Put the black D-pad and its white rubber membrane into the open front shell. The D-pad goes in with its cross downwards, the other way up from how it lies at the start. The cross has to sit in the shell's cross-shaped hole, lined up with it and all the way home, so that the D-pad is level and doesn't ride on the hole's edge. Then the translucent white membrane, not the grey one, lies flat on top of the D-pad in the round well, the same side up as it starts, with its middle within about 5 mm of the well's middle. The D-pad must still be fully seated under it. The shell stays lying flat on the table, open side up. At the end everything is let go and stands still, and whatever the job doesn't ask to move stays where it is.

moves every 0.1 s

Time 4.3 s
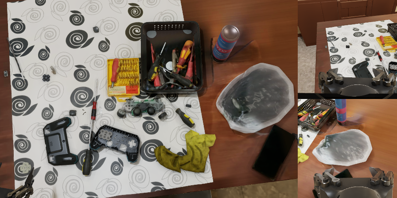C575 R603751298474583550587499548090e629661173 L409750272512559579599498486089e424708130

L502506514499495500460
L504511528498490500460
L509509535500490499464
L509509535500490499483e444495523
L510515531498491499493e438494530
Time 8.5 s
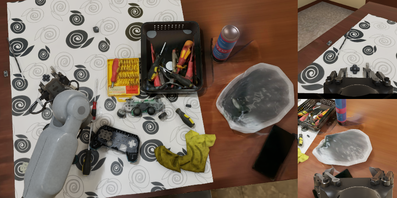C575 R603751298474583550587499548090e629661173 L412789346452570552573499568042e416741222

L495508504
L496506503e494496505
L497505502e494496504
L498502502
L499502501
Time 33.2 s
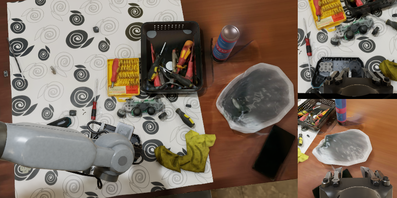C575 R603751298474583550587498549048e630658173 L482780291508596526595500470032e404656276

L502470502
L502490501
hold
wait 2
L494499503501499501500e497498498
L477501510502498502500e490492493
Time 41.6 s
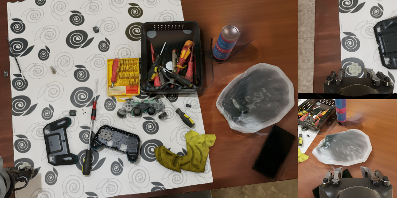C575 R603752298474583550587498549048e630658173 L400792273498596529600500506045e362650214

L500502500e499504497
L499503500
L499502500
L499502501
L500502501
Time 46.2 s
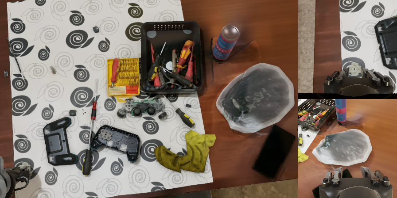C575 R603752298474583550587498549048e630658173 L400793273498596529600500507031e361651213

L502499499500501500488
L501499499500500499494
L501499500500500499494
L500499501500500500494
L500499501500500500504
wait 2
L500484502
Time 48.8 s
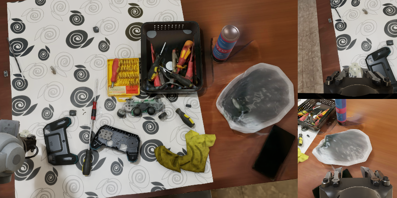C575 R603752298474583550587498549048e630658173 L410770297485593534598519492031e381626243

L597520528500513498500e548522575
L613526512499512495500e551532569
L620527494497511492500e552539559
L617524479495510490500e549541547
L602518472495508491500e542538535
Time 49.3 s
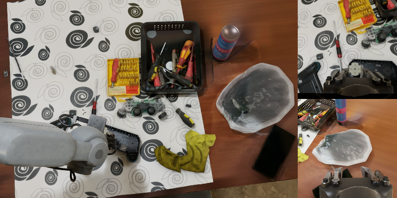C575 R603752298474583550587498549048e630658173 L466782297502595531596507473031e405641274

L579512473495505492500e532531523
L548506482497503495500e519519512
L517502495e507507504
L503500500
L500500502
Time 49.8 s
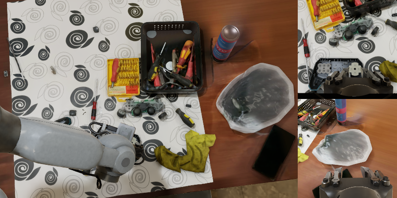C575 R603752298474583550587498549048e630658173 L483784291509596527595500469031e413649280

hold
hold
hold
hold
L500506500
L500511500
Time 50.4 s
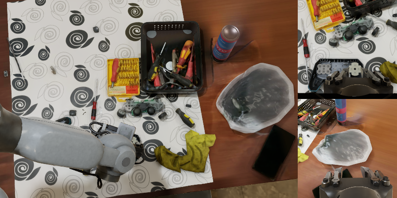C575 R603752298474583550587498549048e630658173 L483786292509596528595500469031e413651280

L499512499
L499509500e492515498
L499507500e489516497
L500506500
L501505500
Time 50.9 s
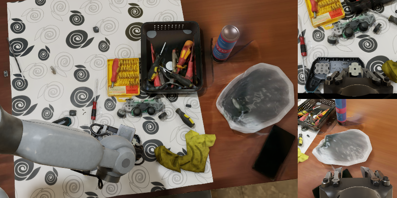C575 R603752298474583550587498549048e630658173 L483790291509596528595500469031e411656280

L500505500
L500504500e494509498
L500504500e492510497
L500504500
L500502500
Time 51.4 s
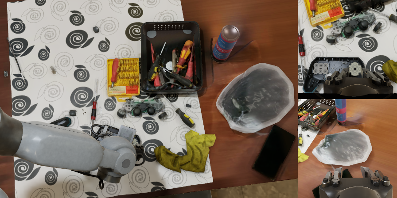C575 R603752298474583550587498549048e630658173 L483791291509596528595500469031e410660280

L499502500
L499502500
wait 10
L499501500500501500514
L499500500500501500505
hold
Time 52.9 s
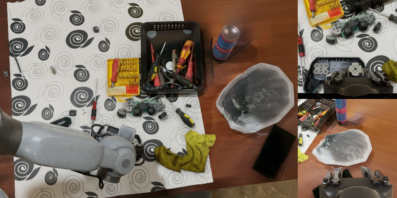C575 R603752298474583550587498549048e630658173 L484792292509596528595500469034e410659279

hold
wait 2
L499494500
L499488500
L501481501
L502477501
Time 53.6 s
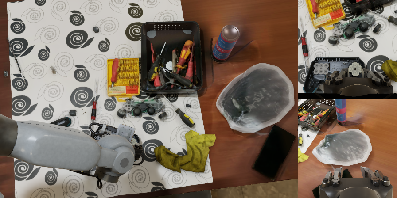C575 R603752298474583550587498549048e630658173 L483787291508596527595501468034e408656278

L500467494
L497458487e482475487
L500473490e487485491
L503491496
L502498499
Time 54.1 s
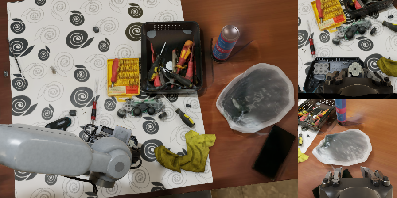C575 R603752298474583550587498549048e630658173 L482776288509596527595500468034e404649275

L502498500
L502498500
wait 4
L502513505
L503523509
L501525509
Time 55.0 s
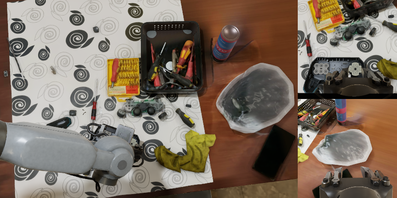C575 R603752298474583550587498549048e630658173 L483780290509596528595500468034e406652277

L501518508
L500516504
L499515501
L498514499
L499510500
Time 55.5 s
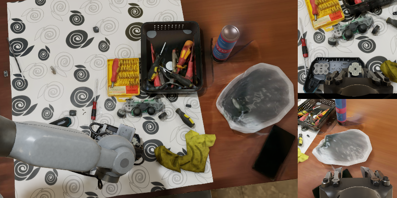C575 R603752298474583550587498549048e630658173 L483787291509596528595500468034e408657278

L499508500
L500507501e497510499
L500508500e496510498
L499505500
L499504500
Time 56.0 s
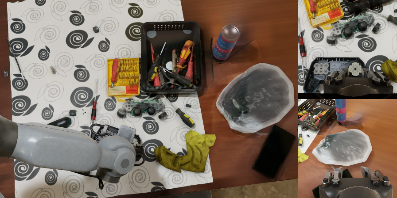C575 R603752298474583550587498549048e630658173 L483790291509596528595500468034e407661278

L499505501
L499505500
L499505500
L499504500
L499502500
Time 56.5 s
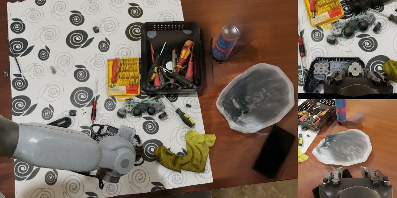C575 R603752298474583550587498549048e630658173 L483791291509596528595500468034e408661278

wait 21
L500499500
L500498500
L500498500
hold
hold
hold
hold
hold
hold
hold
L500500500500500500495
L500500500500500500495
hold
hold
hold
hold
hold
hold
hold
L500497500
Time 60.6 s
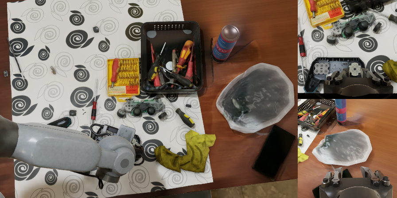C575 R603752298474583550587498549048e630658173 L483791291509596528595500468030e407661278

L500495500
L501492500
L501491500
L501494500
L500498500
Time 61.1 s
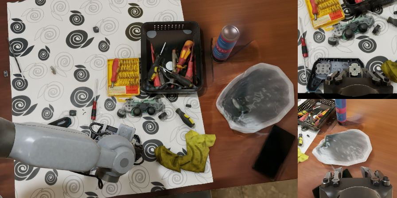C575 R603752298474583550587498549048e630658173 L483788291509596528595500468030e406659278

hold
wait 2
L501490500
L500480500
L499468494
L496463487
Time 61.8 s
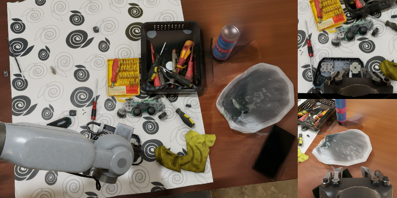C575 R603752298474583550587498549048e630658173 L482778290508596528595501469030e404654276

L499477489
L501493496
hold
hold
hold
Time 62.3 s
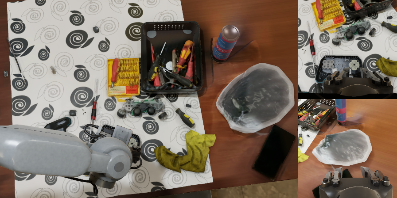C575 R603752298474583550587498549048e630658173 L482775288509596528595500468030e402650275

hold
hold
hold
hold
hold
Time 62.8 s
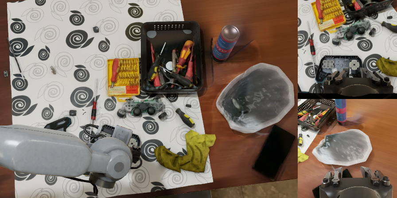C575 R603752298474583550587498549048e630658173 L482775288509596528595500468030e402650275

hold
hold
hold
hold
hold
